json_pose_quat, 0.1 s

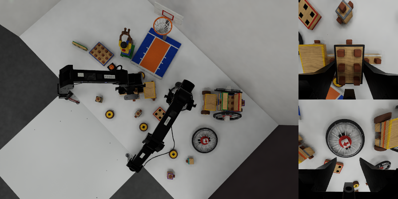R 439 -231 98, 6 -14 -99, 42 -90 16, 68. L 303 10 47, -2 -26 -97, -75 64 -15, 63. Camera 244 -179 1233, 8 7 -99, 71 -70 0
{"right": {"position": [0.439, -0.231, 0.098], "rotation": [0.077, 0.973, 0.215, 0.013], "gripper": 0.068}, "left": {"position": [0.303, 0.010, 0.047], "rotation": [0.064, 0.409, -0.903, 0.113], "gripper": 0.063}}

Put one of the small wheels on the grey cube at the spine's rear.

{"right": {"rotation": [0.078, 0.973, 0.215, 0.014], "gripper": 0.067}, "left": {"position": [0.301, 0.009, 0.066], "rotation": [0.062, 0.436, -0.891, 0.112], "gripper": 0.022}}
